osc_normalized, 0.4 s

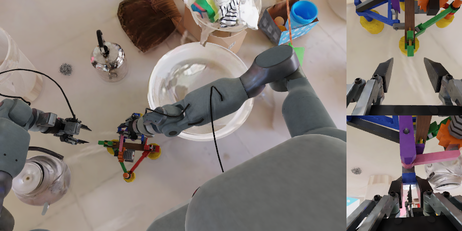R 434 154 237, 38 61 -69, -85 52 0, 20. L 474 280 211, -25 -44 -86, -85 52 -2, 49. Camera 110 68 1198, 28 -14 -95, -44 -90 0

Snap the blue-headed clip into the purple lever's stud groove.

[0.000, 0.000, 0.000, 0.000, 0.000, 0.000, 1.00, 0.048, 0.034, 0.137, 0.000, -0.007, -0.005, -0.08]
